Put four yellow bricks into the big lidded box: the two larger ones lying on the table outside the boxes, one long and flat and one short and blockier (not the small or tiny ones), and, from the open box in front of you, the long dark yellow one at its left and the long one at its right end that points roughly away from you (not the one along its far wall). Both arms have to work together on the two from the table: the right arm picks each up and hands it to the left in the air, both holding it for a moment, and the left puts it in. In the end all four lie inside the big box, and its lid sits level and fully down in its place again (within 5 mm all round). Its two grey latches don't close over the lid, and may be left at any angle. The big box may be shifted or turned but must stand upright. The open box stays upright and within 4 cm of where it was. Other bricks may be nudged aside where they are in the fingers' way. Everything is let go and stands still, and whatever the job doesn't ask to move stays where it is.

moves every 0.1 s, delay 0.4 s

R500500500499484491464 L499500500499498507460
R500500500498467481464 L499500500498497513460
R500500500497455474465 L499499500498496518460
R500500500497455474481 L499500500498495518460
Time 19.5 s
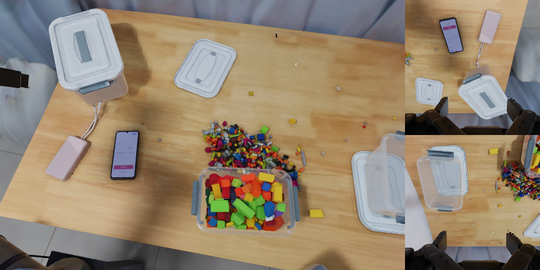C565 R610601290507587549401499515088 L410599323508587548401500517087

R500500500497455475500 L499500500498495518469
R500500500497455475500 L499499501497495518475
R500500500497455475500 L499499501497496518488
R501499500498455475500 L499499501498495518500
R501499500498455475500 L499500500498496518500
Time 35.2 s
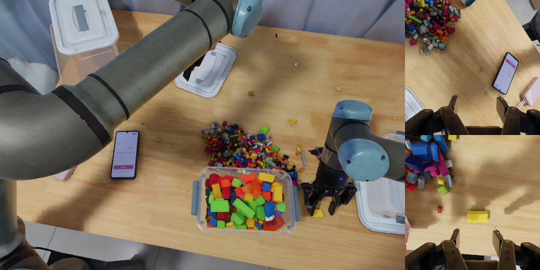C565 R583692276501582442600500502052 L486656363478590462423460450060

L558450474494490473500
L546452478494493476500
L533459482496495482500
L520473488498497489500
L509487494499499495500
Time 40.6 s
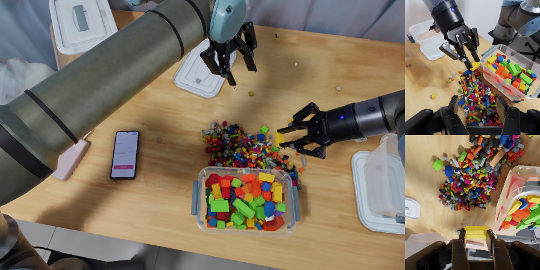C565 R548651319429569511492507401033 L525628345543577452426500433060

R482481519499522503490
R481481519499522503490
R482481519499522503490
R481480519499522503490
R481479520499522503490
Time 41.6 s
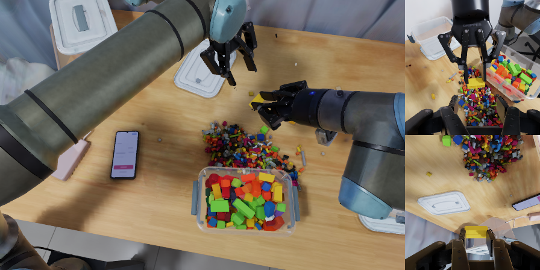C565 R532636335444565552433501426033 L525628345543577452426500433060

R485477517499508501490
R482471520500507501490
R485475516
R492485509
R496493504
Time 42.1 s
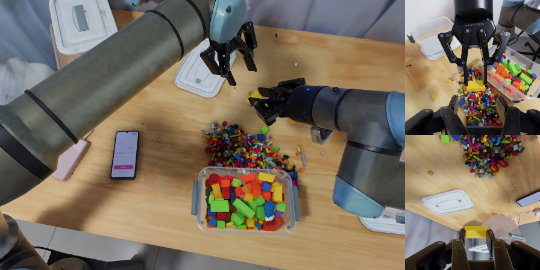C565 R530633338446565554429500430033 L525628345543577452426500433060

hold
hold
L500500500500500500460
L500500500500500500460
L500500500500500500460
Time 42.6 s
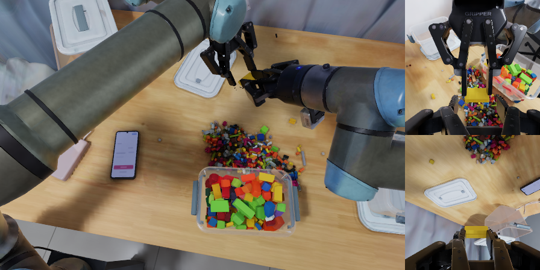C565 R526625343448564557426500433033 L525628345543577452426500433060

L500500500500500500460
L500500500500500500464
L500500500500500500464
L500500500500500500464
hold
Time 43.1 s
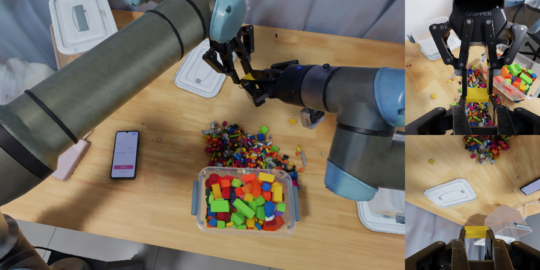C565 R526625343448564557426500433033 L525628345543577453426500433036

R500499501500500499520
R500499501500500499520
R500499500500500500520
R499500500500499500515
hold
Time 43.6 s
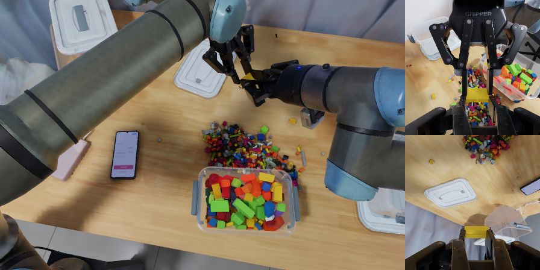C565 R526625343448564557426500433033 L525628345543577453426501433036

hold
hold
hold
hold
hold
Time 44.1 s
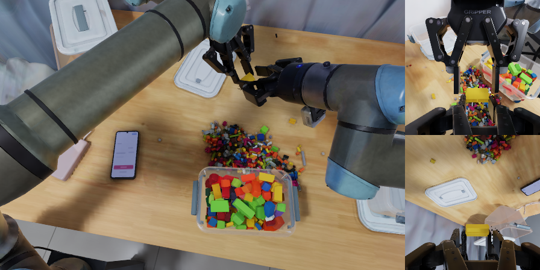C565 R526625343449564557426501432053 L525628345543577453426500433036

L495491505
L490481510
L486473515
L486476515
L492485510
L496495505
L500502501
L500502501
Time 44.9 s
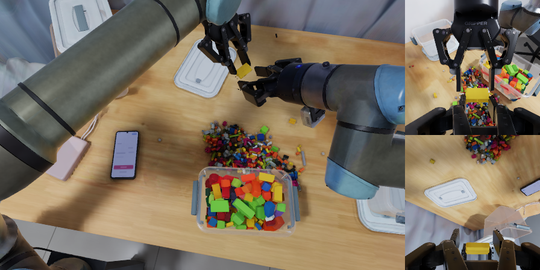C565 R526625343448565556426500432053 L521621348543577453426500433036

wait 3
L492504505502500501490
L471513516507502502490
L440525530513504503490
L409535541519507505490
L384542544523509508490
L365544542525511511490
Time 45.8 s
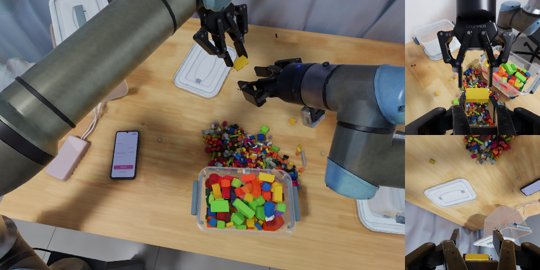C565 R526625343448565556426500432053 L519620351543578454426501433036

L353543535524512514490
L351539524521513516490
L360533512516512518490
L377525502512511516490
L403518497508508514490
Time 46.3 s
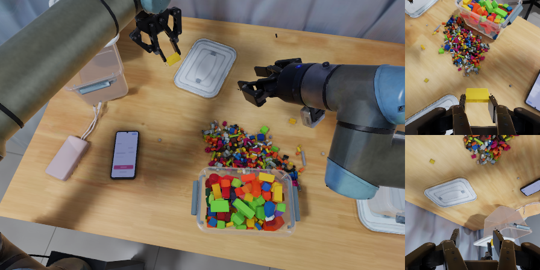C565 R526625343448565556426500432053 L466639371526594480416512448036

L438510495505505509490
L472504497503502504490
L493500499
hold
hold
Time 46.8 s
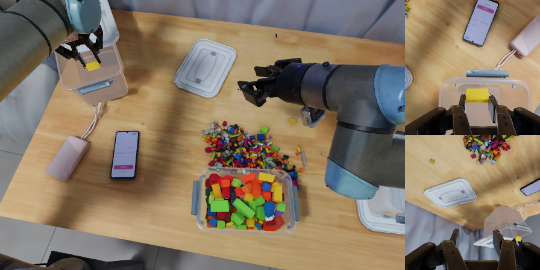C565 R526625343448565556426500432053 L417650375503600495407501462036

hold
L500509503
L500534511
L500569518
L499594519
L498601514
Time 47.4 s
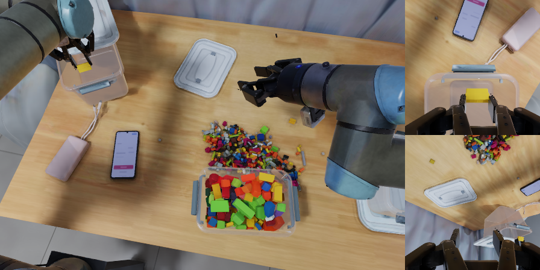C565 R526625343448565556426500432053 L413651375501600497407500463036

L496590507
L497563502
L498530500
L499508500
hold
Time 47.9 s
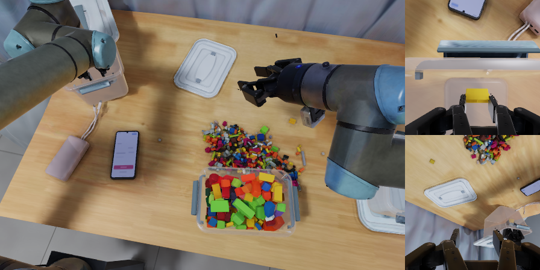C565 R526625343448565556426500432053 L413688382501600498407501464036

hold
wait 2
L500501500499500500514
L500501500499500500509
L500500500500500500509
hold
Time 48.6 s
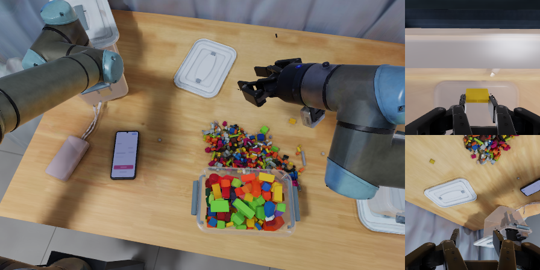C565 R526625343448565556426500432053 L412695382501600497407500463036

L500489498
L501476496
L501456493
L502445492
L502436491
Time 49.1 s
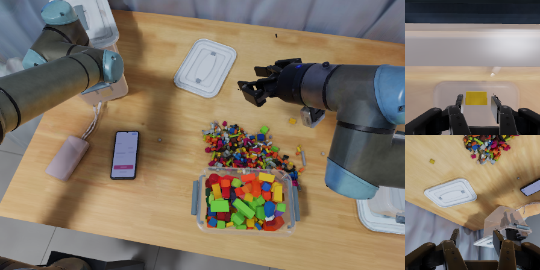C565 R526625343448565556426500432053 L412695382501600497407500463044

L502436490
L502436490500500500489
L502437491500500500489
L502449493500500500489
L502461494
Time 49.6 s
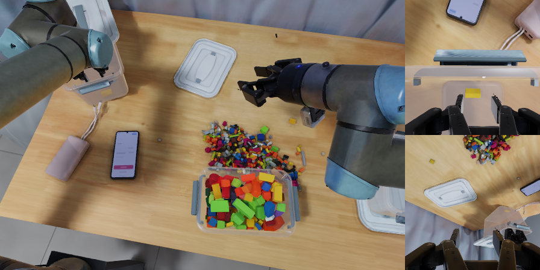C565 R526625343448565556426500432053 L412674378501600497407500463044

L502480497
L502490499
hold
hold
hold
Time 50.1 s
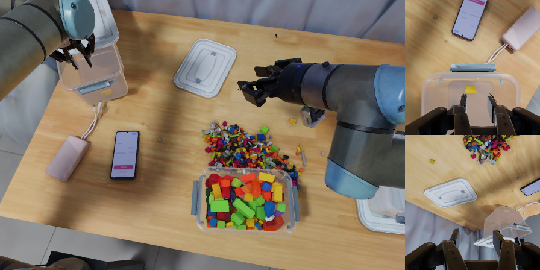C565 R526625343448565556426500432053 L413651375501600496407500463033

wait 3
R504504502
R513516509498499496500
R526534518496497491500
R540551525494495486500
R551565527493493484500
R559575525492490483500
R563582520490488483500
R564583514488485484500
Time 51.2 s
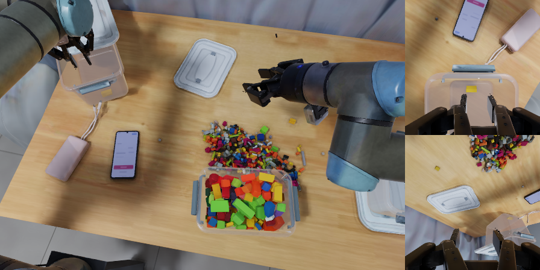C565 R533636348453571552429504430053 L413650375501600497407500463033

R561580506487485486500
R555573500488484489500
R547562495490486492500
R537547494492488495500
R523529496495493497500
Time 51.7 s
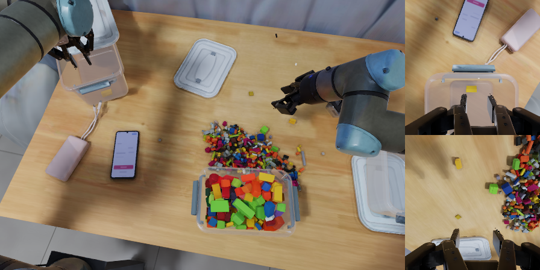C565 R560672355465589529446506416053 L413650375501600497407500463033

R511513498498497499500
R503503500
R502499501
hold
hold
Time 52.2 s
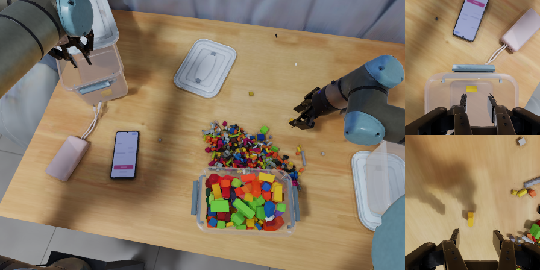C565 R575691352468594514460500408053 L413650375501600497407500463033

L520498501499500498500
L574492501494499494500
L643483493487499489500
L615487492488499492500
L634483475485499492500
L646478456481498494500
L630480460484499494500
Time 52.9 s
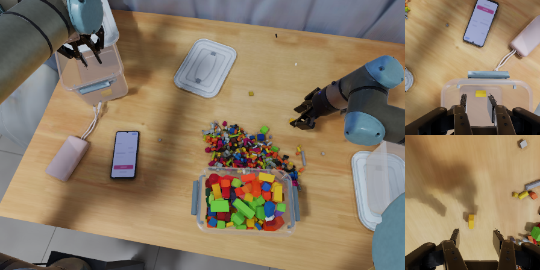C565 R575691352468594514460500408053 L436647374508599490407504462033

L599483457485499498500
L565489467490499499500
L556490473492499500500
L513500492
L499502500
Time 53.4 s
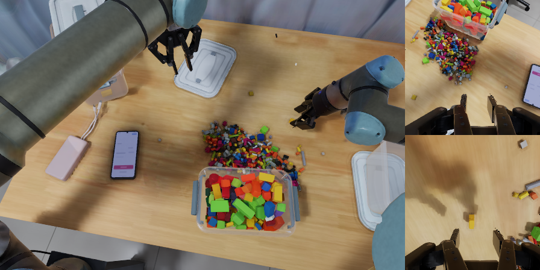C565 R575691352468594514460500408053 L489639358517593468408503460033

hold
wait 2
R501504502500500500471
R502509504500500500471
R503513505500500500472
R502514503500500500487
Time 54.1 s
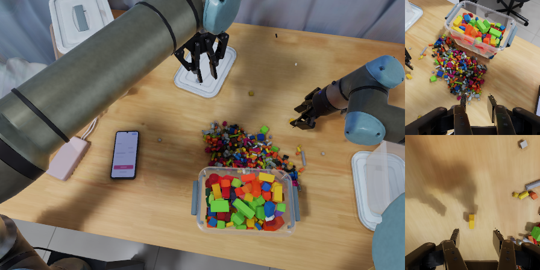C565 R575691352468594514460500408053 L503636351517591462409500459033

R501514502
R500514500
R500511499
R500506498
R500502499499500500476
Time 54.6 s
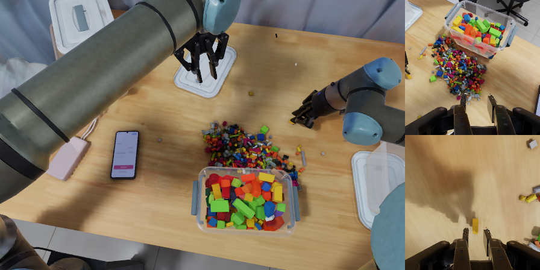C565 R576695354469594514460501408025 L503636351517591462409500459033

R499502499499500500476
R499502499499500500476
R499502499500500500492
R499491499500500500495
R498480499500500500495
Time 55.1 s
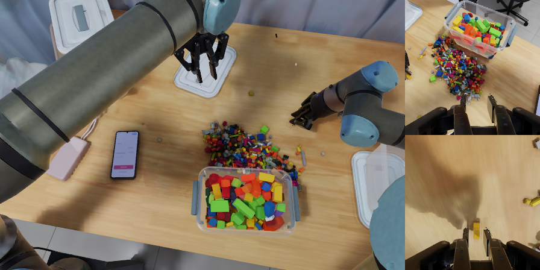C565 R576697354468594514460500408017 L503636351517591462409500459033

R485465497503504503495
R472458496506507506495
R458460492509511510495
R453466491510513511495
R450471490510514512495
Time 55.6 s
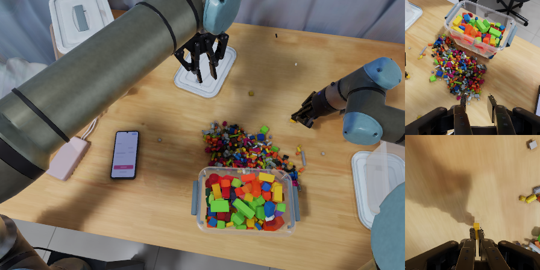C565 R575691354468594515459500409006 L503636351517591462409500459033

R450471491510514512495
R450471491510513512495
R450471490511514512495
R450470490511514511495
R451470490511514512495
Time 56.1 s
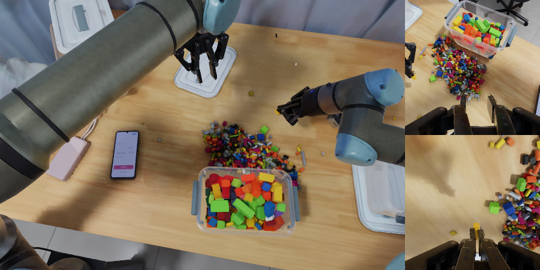C565 R555675351459583536441506419006 L503636351517591462409500459033

R450470490510513512495
R451472490510513512495
R451471490510514511495
R451472490511514511495
R452472491510513511495
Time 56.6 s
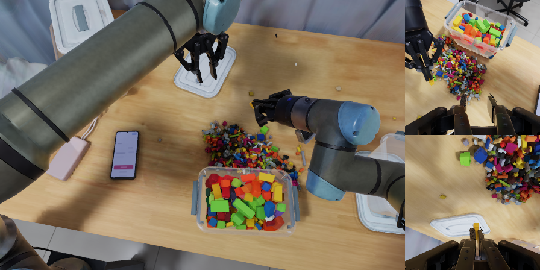C565 R533661348455567560424507435006 L503636351517591462409500459033

R454472492510513511495
R465470499506509508495
R475468504504506506495
R487470510501502502495
R491473509
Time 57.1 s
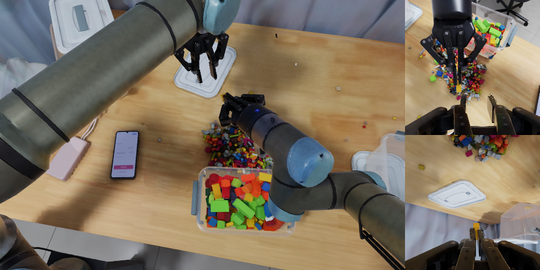C565 R511646345461547579411503454006 L503636351517591462409500459033

R496484506
R498494502
hold
hold
L501500500500500500466
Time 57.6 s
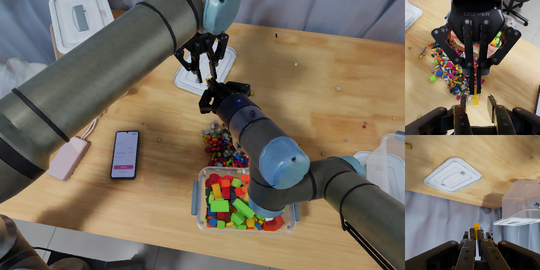C565 R504634348463543582409500459006 L503636351517591462409500459033

L502500501500500500466
L502500501500500500467
L501499500500500500484
L500499500500500500490
L500499500500500500490
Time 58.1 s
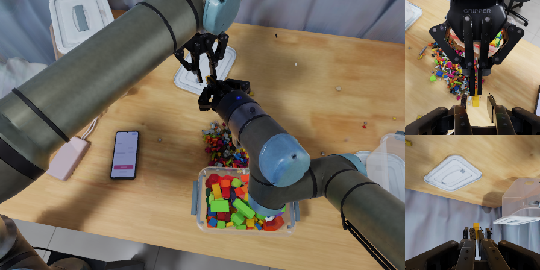C565 R504634348463543582409500459006 L503637351517591462409500459015

L500499500500500500490
hold
R500500500500500500517
R500500500500500500517
R500500500500500500517
R500500500500500500506
hold
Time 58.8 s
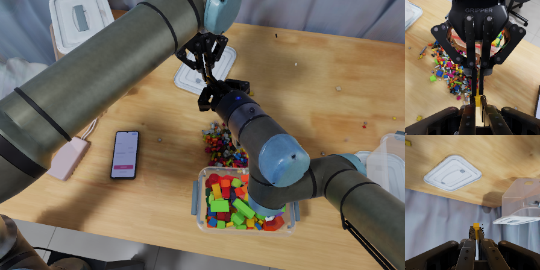C565 R504634348463543582409500459006 L503637351517591461409500459009

hold
L499488504
L497477508
L495469511
L494472511
L496482507
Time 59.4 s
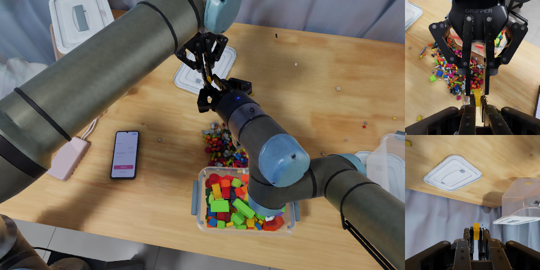C565 R504634348463543582409500459022 L503636351517591461409500459009

L499493503
hold
hold
L491504505502500500490
L466513518506501500490
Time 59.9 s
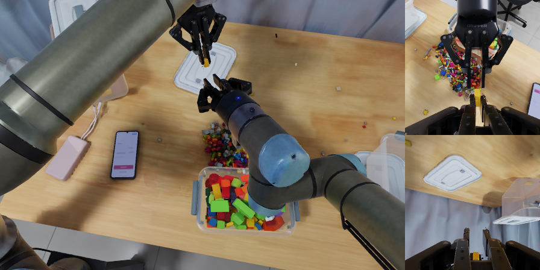C565 R504634348463543582409500459022 L501625355517591462409500459009

L430524533512501501490
L394532542517502503490
L370538541520502506490
L355539532520502508490
L354537519519501510490
L365532505516501511490
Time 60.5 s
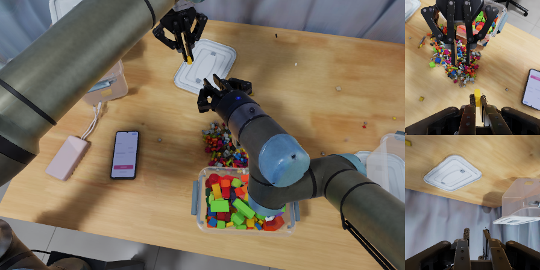C565 R504634348463543582409500459022 L481633365516595473408504460009

L391524496513500510490
L430514493508500507490
L468505496504500503490
L492501499
hold
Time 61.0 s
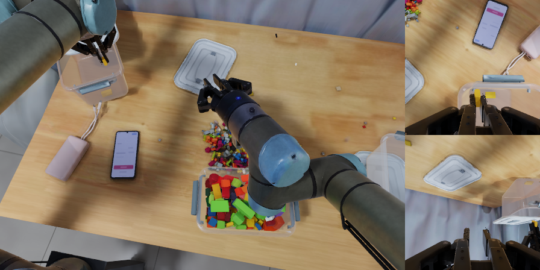C565 R504634348463543582409500459022 L420649375501600500407501463009

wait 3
L500512504
L501543514
L501582523
L500607524
L498605516
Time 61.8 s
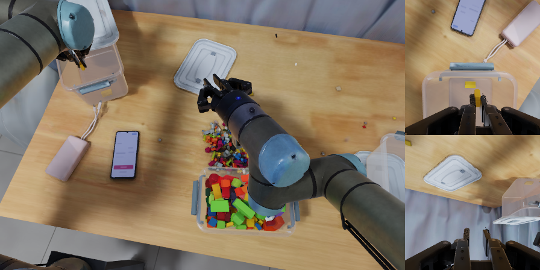C565 R504634348463543582409500459022 L412651375499600504407500463009

L497576507
L498537501
L499510500
hold
hold
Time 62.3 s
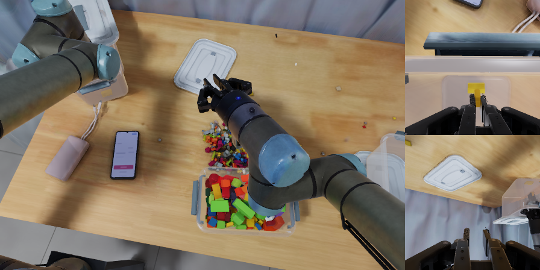C565 R504634348463543582409500459022 L412691383499600504407500463009

hold
L500501500499500500514
L500500500499500500509
L500500500500500500509
hold
L500489498
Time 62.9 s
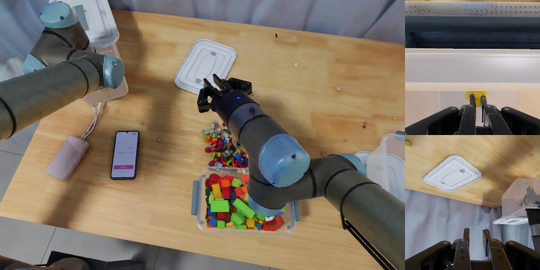C565 R504634348463543582409500459022 L412693383499600504407500463009

L500477496
L500458493
L501447491
L502438489
L502438488
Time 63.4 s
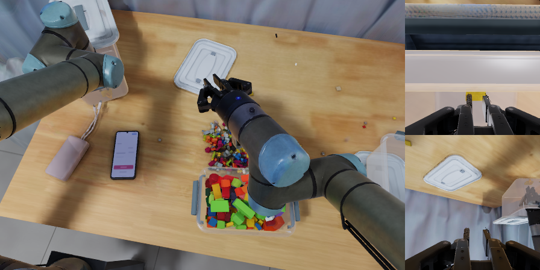C565 R504634348463543582409500459022 L412690382499600503407500463018

L501438489500500500505
L501439489500500500505
L501451492500500500505
L502463493
L501481497
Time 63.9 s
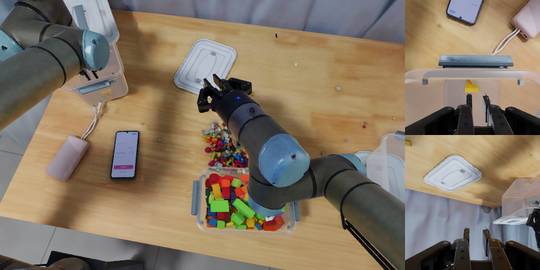C565 R504634348463543582409500459022 L412668378499600503407500463018

L502490499
L501498500
hold
hold
hold
